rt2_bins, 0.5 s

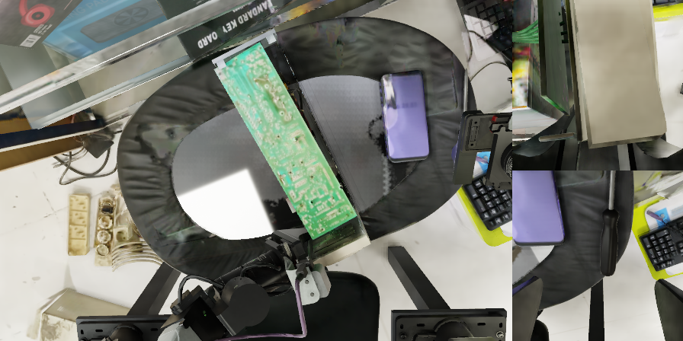R 368 -305 137, 33 0 -94, 2 -100 1, 86. L 214 -63 47, 32 -87 -37, -94 -34 0, 28. Camera 467 -13 784, -18 7 -98, -5 -100 -6

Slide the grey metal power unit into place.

0 128 128 128 128 128 128 0 125 146 128 129 124 115 255
